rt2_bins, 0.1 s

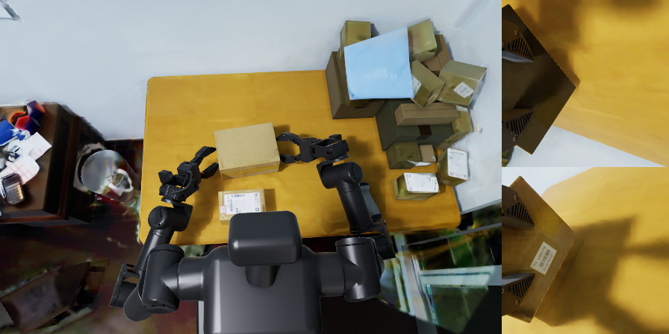R 478 -112 99, 37 69 -62, -81 -9 -58, 60. L 453 139 95, 63 -57 -52, 67 7 74, 60. Camera -11 29 1258, 34 -2 -94, -5 -100 1

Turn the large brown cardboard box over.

0 127 128 132 128 125 128 113 128 129 132 128 124 128 113
